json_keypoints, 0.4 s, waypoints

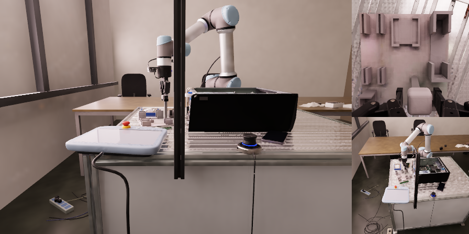R 404 -334 122, 0 0 -100, -96 -28 0, 47. Camera 1559 -277 255, -98 0 -20, 0 100 0
{"arm": {"points": [404.4, -334.6, 242.1, 436.2, -324.7, 122.1, 372.0, -343.5, 122.2]}}

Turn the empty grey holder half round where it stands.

{"arm": {"points": [404.3, -334.9, 243.8, 434.4, -325.8, 123.7, 374.0, -343.6, 123.8]}}
